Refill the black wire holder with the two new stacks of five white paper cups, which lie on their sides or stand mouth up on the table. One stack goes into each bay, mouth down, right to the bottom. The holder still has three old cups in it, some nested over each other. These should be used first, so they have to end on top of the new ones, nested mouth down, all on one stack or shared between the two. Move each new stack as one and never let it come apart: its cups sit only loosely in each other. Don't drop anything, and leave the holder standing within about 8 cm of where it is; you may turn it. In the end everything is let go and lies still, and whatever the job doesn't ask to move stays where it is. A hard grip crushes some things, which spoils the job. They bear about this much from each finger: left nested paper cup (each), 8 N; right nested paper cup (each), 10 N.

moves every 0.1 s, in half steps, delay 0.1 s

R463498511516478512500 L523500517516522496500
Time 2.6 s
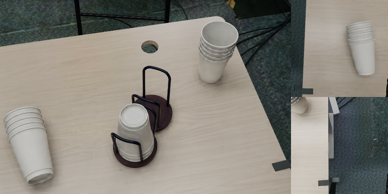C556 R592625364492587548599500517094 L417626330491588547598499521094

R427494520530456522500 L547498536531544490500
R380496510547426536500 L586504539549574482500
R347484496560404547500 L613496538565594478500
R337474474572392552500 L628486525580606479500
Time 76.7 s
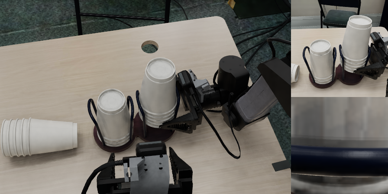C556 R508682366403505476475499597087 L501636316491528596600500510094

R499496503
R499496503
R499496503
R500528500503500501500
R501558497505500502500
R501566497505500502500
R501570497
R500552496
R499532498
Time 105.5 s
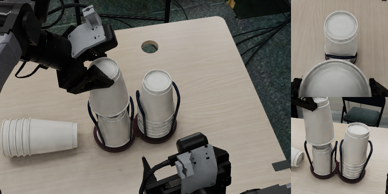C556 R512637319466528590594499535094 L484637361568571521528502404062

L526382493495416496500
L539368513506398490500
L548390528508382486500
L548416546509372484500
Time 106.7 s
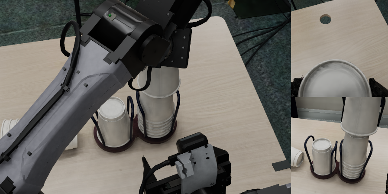C556 R512637319466528590594499535094 L509625366510574567599499487062

L488492511508484502500
L494496510506486503500
L500494512507492501500
L505492513506496499500
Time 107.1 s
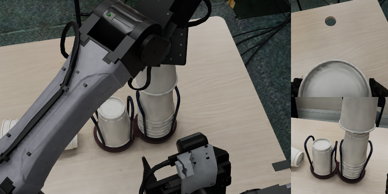C556 R512637319466528590594499535094 L507624366507573568600498492062

L507496512506496499500
L509496511506496499500
L509494511506498499500
L509496511506496499500
L509494511506496499500
L510496510506498499500
L509494511506496499500
L509496511506496499500
L509496511506498499500
L509494511506498499500
L509496511506496499500
L510494510506498499500
L510496510506498499500
L510500515507496505500
L511506517509494511500
L511498519515492506500
L510492517519492501500
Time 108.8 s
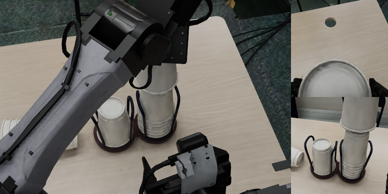C556 R512637319466528590594499535094 L508624367506572569600499492062

L509516516520494498500
L507534512520494496500
L504526507523494492500
L508512510527494487500
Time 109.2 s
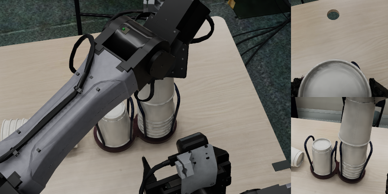C556 R512637319466528590594499535094 L508636367503574567600503493062

L508490510526494490500
L504480507521494493500
L505466509519494494500
L502464508518494495500
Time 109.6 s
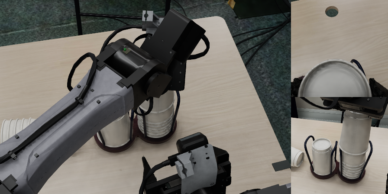C556 R512637319466528590594499535094 L508642367504572569600502493062

L502476508512496498500
L500492509506496499500
L499492507506496499500
L501490506506496499500
L503490505506498499500
L503492505506498499500
L503492505506498499500
L503492505506498499500
L503492505506498499500
L503490505506498499500
L503490505506498499500
L501492506506496499500
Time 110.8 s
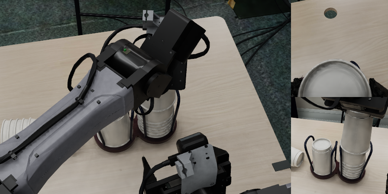C556 R512637319466528590594499535094 L508641367505572569600501492062

L500492504504496500500
L500492504505496502500
L500492504505496502500
L498492505506490494500
L498492505505486488500
L498494505504486491500
L498494505505488493500
L503520510500490500500
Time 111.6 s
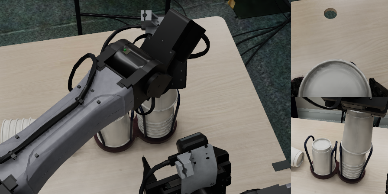C556 R512637319466528590594499535094 L509641367505572570600498495062

L506546515496492505500
L506550515495494507500
L506548515495494507500
L504532511497494504500
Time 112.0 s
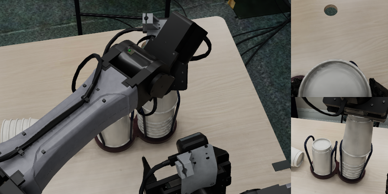C556 R512637319466528590594499535094 L509645368504573568600499496062

L502518508501494502500
L501508506504496503500
L501502506
L499502507
L499502507
L499502507
L499502507
L499502507
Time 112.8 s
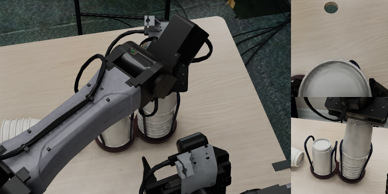C556 R512637319466528590594499535094 L509646368503574567600500496062

L501502506
L503504505
L502502503
hold
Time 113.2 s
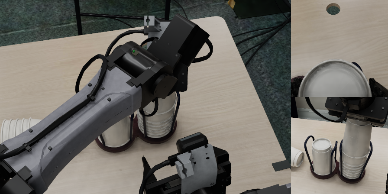C556 R512637319466528590594499535094 L509647369501573568600501497062

hold
hold
hold
hold
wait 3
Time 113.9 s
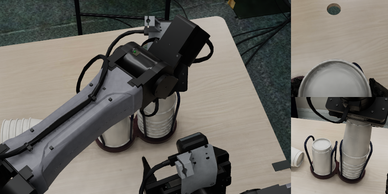C556 R512637319466528590594499535094 L509647369501573568600501498062

hold
hold
L503498501500502500516
L503498501500502500516
L503498501500502500508
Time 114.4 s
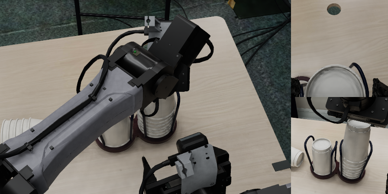C556 R512637319466528590594499535094 L509647369501573568600501498073

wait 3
L501500497
L499502498
L498490497498500501500
L497478495497500502500
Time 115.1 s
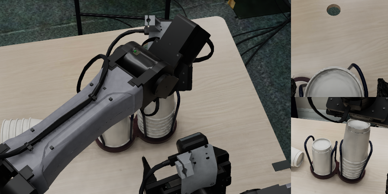C556 R512637319466528590594499535094 L509647369501573569600501498077

L475450484492516507500
L449434466484530513500
L419478440468558525500
L391510419456578531500
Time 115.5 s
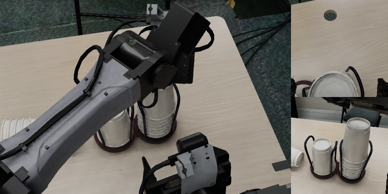C556 R512637319466528590594499535094 L508641370505574568599503490077

L391536403453596526500
L412560391452612520500
L452568413464622506500
L480564435477626492500
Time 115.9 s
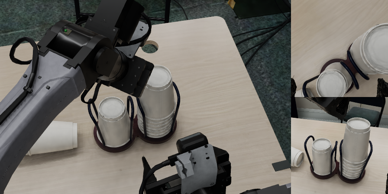C556 R512637319466528590594499535094 L490644362516586549588510453077

L499578464487622477500
L509592488493618467500
L516586496499602462500
L516572496503588460500
